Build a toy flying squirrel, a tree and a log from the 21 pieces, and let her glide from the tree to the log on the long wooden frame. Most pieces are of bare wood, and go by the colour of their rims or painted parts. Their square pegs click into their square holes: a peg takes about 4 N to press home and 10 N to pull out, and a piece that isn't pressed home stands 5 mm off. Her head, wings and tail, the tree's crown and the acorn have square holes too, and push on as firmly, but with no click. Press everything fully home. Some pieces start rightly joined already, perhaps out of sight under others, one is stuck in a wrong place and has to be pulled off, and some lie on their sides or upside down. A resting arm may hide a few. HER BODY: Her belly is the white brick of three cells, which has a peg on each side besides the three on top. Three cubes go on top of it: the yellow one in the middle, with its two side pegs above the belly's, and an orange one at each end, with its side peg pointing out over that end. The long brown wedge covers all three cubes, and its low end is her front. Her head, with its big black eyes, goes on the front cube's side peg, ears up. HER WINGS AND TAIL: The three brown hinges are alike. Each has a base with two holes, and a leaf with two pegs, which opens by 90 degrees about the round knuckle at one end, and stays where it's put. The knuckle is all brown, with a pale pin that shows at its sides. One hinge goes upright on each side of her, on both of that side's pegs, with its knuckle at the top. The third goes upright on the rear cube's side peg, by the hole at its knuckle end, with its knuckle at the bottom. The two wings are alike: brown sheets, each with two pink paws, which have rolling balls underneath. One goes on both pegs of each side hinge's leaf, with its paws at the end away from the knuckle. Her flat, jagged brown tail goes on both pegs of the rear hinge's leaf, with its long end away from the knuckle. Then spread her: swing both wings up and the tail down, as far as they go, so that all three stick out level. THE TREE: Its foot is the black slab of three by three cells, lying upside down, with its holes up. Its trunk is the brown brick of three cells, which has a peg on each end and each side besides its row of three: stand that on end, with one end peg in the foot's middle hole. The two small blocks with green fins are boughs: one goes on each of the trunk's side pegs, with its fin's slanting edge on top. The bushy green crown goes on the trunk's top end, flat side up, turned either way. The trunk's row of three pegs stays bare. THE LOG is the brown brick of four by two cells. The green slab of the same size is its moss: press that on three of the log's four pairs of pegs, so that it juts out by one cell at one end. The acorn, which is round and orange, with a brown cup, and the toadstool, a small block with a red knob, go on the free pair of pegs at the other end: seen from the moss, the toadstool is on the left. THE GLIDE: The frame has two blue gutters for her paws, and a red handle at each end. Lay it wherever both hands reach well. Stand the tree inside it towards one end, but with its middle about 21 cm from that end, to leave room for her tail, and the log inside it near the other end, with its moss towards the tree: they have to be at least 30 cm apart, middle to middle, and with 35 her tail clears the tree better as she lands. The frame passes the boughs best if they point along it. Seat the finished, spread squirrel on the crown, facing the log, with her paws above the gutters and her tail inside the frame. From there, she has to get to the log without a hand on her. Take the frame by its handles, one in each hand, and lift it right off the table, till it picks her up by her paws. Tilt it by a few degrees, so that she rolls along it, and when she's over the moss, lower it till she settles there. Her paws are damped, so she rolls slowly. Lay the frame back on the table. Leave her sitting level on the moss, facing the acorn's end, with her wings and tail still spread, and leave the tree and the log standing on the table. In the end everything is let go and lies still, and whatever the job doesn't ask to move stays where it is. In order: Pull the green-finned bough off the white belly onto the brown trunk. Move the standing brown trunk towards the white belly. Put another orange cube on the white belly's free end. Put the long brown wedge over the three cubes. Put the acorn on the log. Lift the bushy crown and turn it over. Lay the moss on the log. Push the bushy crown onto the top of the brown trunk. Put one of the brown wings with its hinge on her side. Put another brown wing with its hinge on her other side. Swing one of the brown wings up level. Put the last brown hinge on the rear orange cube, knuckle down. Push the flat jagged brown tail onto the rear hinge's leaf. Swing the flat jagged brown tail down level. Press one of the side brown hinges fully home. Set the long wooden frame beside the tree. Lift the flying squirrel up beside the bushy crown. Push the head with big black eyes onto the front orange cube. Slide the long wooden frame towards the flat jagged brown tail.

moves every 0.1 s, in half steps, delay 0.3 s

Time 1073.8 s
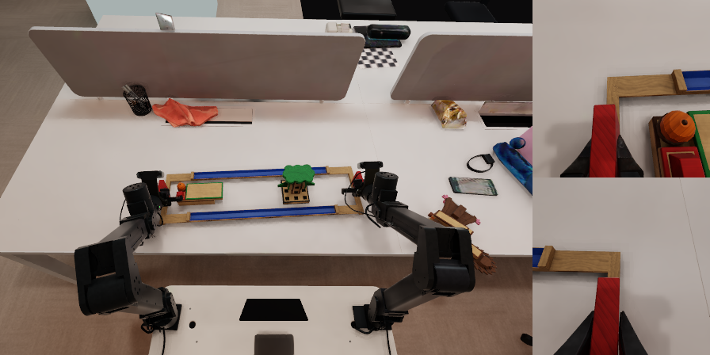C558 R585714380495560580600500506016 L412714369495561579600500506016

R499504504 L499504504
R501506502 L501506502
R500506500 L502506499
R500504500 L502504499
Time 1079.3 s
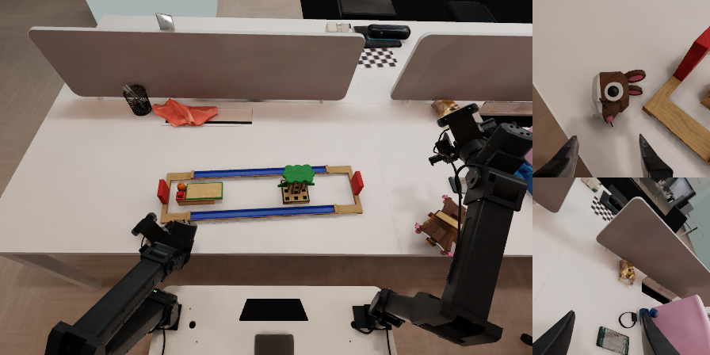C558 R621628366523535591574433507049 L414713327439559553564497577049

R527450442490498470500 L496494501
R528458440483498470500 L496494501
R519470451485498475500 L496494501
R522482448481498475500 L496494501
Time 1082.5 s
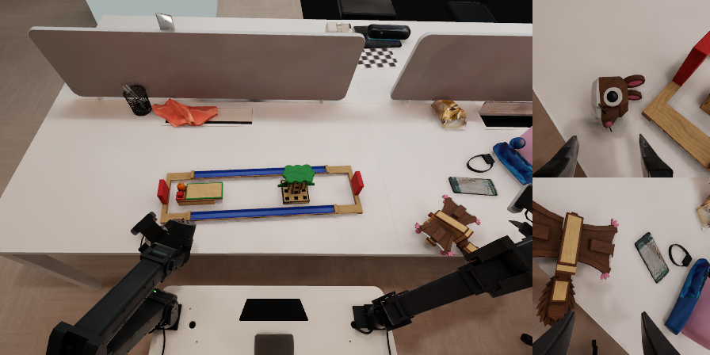C558 R668671327494582557560457568049 L414712328439558553564497577049

R503546490502500518500
R504564488500502525500
R503538490501502516500
R496534493504502518500
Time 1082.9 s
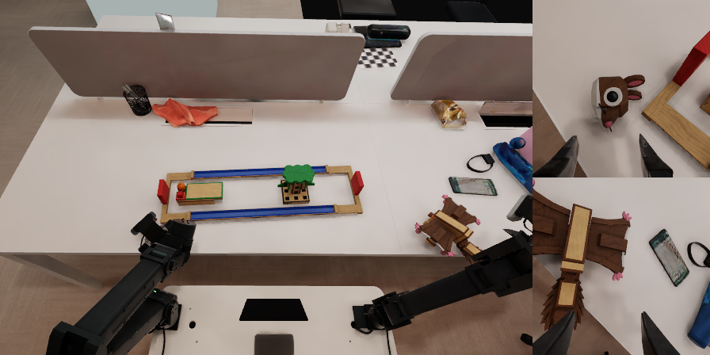C558 R671682325484582555564466569049 L414712328439558553564497577049

R491546492504502524500
R490562491501504527500
R484554491499504528500
R484538495501504523500
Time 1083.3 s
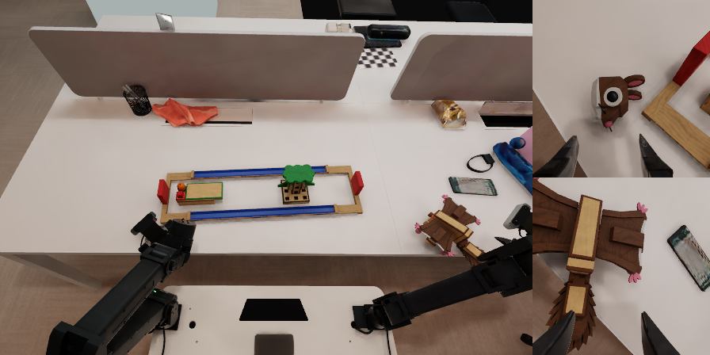C558 R672694324474580555569475568049 L414712328439558553564497577049

R482530496501504521500
R484522495501504516500
R488514496503504514500
R490508497502504512500
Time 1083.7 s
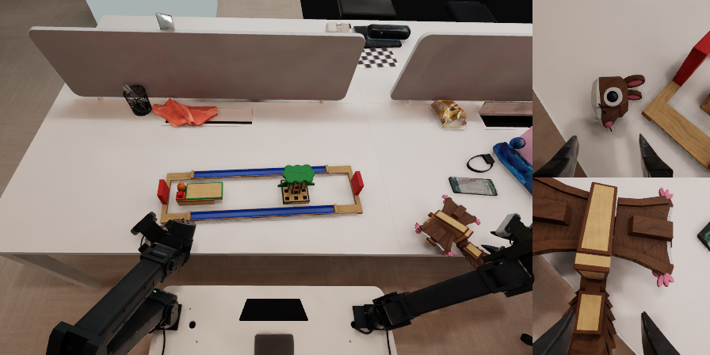C558 R669704322464577553572487568049 L414712328439558553564497577049

R491504499501502510500
R489502499501502510500
R487502498501504510500
R487502498501504510500
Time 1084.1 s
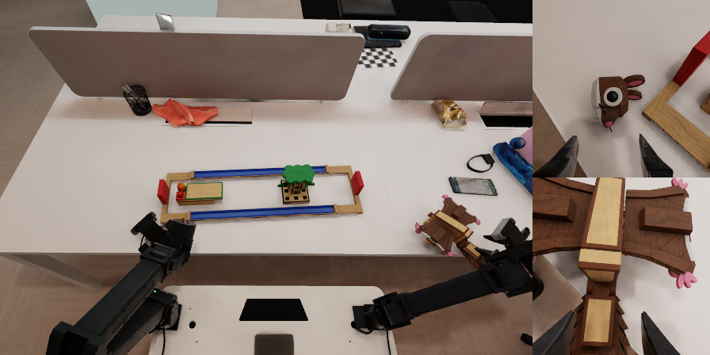C558 R668710321459574553574493567049 L414712328439558553564497577049

R489502499501502510500
R494498500502502506500
R494492500502502506500
R496486501
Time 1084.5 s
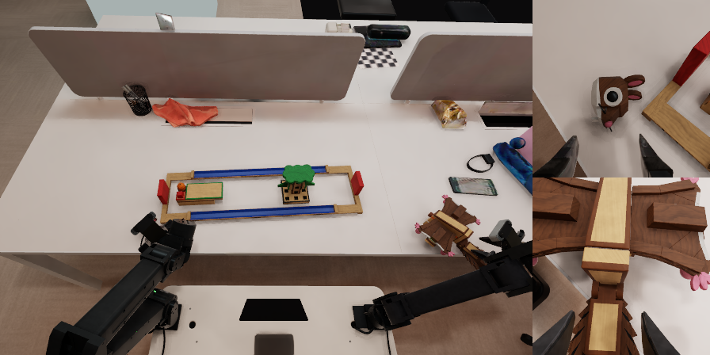C558 R666712321455573552574497567049 L414712328439558553564497577049

R496486501
R496486499
R496486499
R498490501
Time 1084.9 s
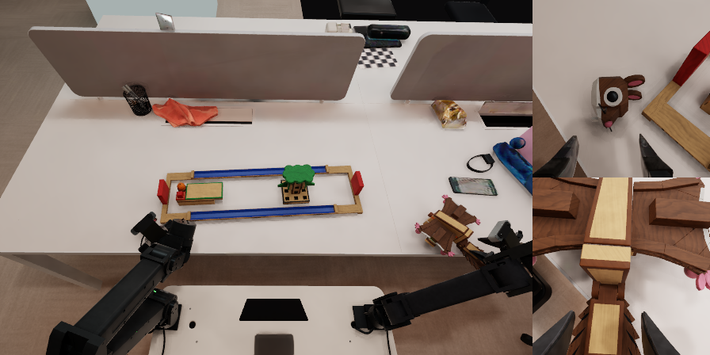C558 R666713321455572552574498567049 L414712328439558553564497577049

R498492501
R500494500
hold
hold
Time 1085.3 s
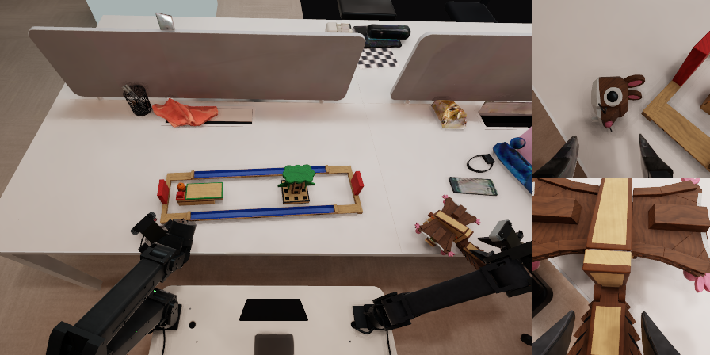C558 R665712321454571553575499567049 L414712328439558553564497577049

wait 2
R489516512500502500500
R478532522
R475542532500504500500
R479540532500504500500
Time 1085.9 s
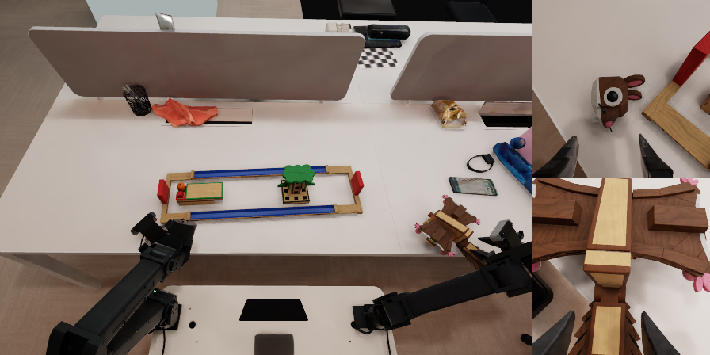C558 R665712321454571553575499566049 L414712328439558553564497577049

R491526522
R493522517
R493520517
R491520518
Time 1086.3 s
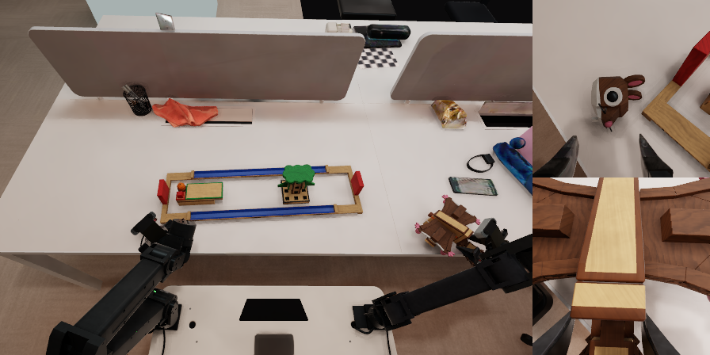C558 R659719326453570554576500565049 L414712328439558553564497577049

R493518517
R497512510
R498510507
R497510510
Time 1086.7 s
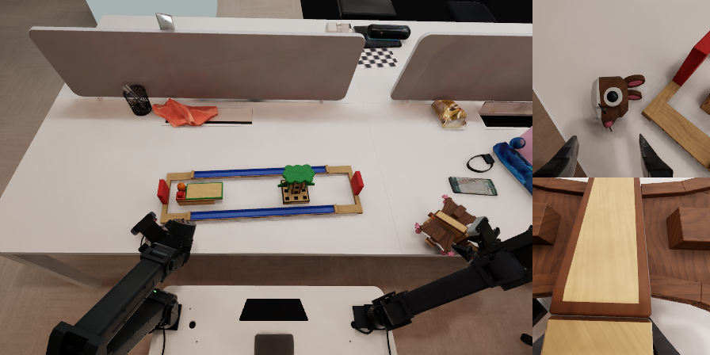C558 R657722329454570554576500565049 L414712328439558553564497577049

R496512512
R495512510
R496510508
R498508507
